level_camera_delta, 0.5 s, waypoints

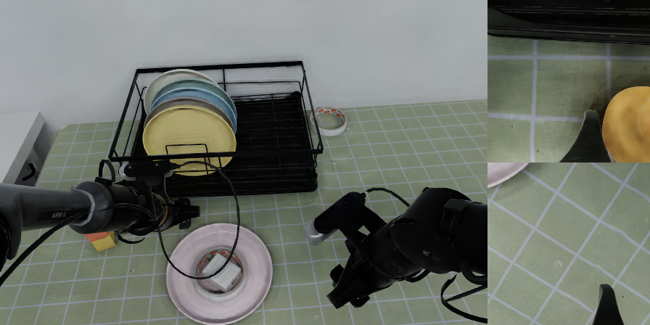R 141 510 214, -14 97 18, 80 0 60, 51. L -175 582 372, -3 88 48, 100 0 5, 55. Camera 599, -3 75 66, 100 4 0

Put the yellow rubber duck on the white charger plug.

R500500500500500500499 L529448467499502499445
